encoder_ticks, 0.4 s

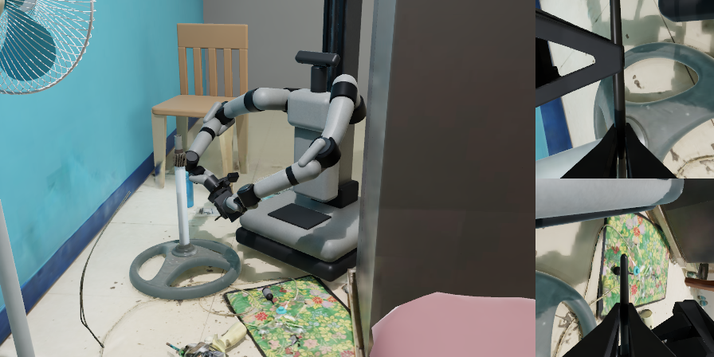R joints -8 72 -28 -111 -61 -68 0, 278 -165 251, -12 81 -58, 19 59 79, 6. L joints -50 12 -78 -68 -34 -43 -22, 335 -156 235, -28 -70 -66, -15 71 -69, 6. Camera 1560 1132 1021, -71 -62 -34, -66 75 0
1957,2871,1735,790,1354,1278,2044,6,1480,2183,1157,1272,1658,1557,1795,6

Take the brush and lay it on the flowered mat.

1956,2871,1735,790,1354,1278,2044,25,1480,2183,1157,1272,1658,1557,1795,0
